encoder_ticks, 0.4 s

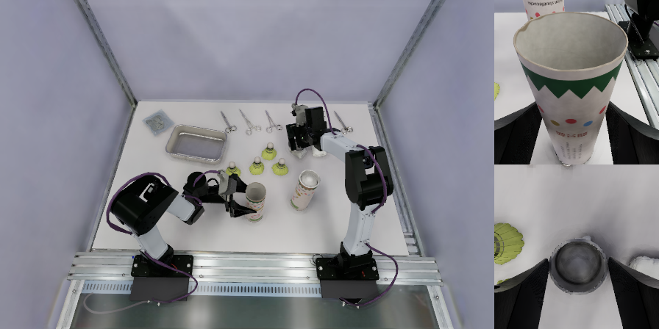R joints 13 115 78 -10 -6 -6, 489 -175 61, 64 27 -72, 38 -92 -1, 65. L joints -34 98 20 78 59 1, 192 5 126, -4 -100 0, -100 4 -1, 64. Camera -171 16 963, 52 1 -86, 1 -100 -1
2195,3357,2941,1936,1975,1975,65,1661,3161,2271,2937,2720,2056,64

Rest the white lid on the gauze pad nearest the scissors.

2193,3359,2919,1956,1980,1976,84,1663,3164,2271,2931,2723,2047,50
